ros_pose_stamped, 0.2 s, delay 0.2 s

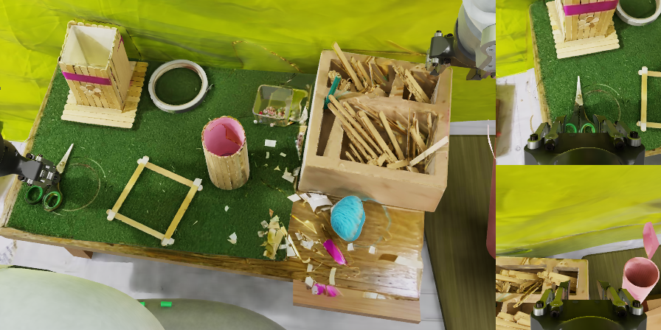R 474 -407 133, 31 -4 -95, -13 -99 0, 40. L 365 163 38, 24 -7 -97, -30 -95 0, 39. Camera 2 -198 877, 41 7 -91, 3 -100 -6
right_pose: {position: {x: 0.4741, y: -0.4070, z: 0.1326}, orientation: {x: 0.985, y: -0.066, z: 0.158, w: 0.009}}
right_gripper: {position: 0.0404}
left_pose: {position: {x: 0.3647, y: 0.1635, z: 0.0379}, orientation: {x: 0.980, y: -0.152, z: 0.124, w: 0.018}}
left_gripper: {position: 0.0394}

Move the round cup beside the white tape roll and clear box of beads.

right_pose: {position: {x: 0.4741, y: -0.4070, z: 0.1329}, orientation: {x: 0.985, y: -0.066, z: 0.159, w: 0.009}}
right_gripper: {position: 0.0399}
left_pose: {position: {x: 0.3611, y: 0.1308, z: 0.0975}, orientation: {x: 0.956, y: -0.235, z: 0.166, w: 0.056}}
left_gripper: {position: 0.0563}
